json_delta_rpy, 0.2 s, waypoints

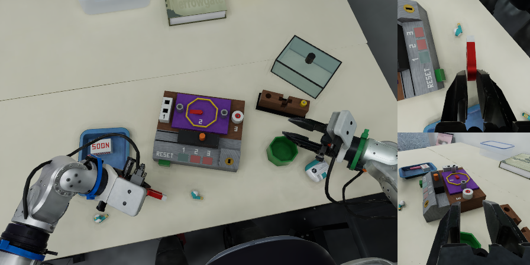R 273 -190 125, 64 73 -26, 75 -66 1, 23. L 228 124 83, -14 -57 -81, -77 58 -28, 9. Camera 104 41 686, 34 -8 -94, -23 -97 0

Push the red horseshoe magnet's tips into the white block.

{"right": {"position": {"x": 0.1, "y": 0.0, "z": 0.0}, "grip": 0.30}, "left": {"position": {"x": 42.0, "y": -19.3, "z": 23.0}, "rotation": {"roll": 10.3, "pitch": -15.2, "yaw": -13.0}, "grip": 0.00}}
